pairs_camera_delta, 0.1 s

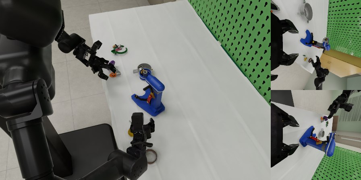R 41 152 1081, 14 -41 90, 98 -5 -17, 65. L -134 -85 1236, 79 62 -5, -45 51 -73, 78. Camera 1050, 0 -61 -79

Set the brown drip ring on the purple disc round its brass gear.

R: position x=-7 y=+15 z=+1 rotation rx=-5.1 ry=-5.6 rz=-5.8 grip=+1 | L: position x=+0 y=+0 z=+0 rotation rx=+0.1 ry=+0.0 rz=+0.0 grip=+1
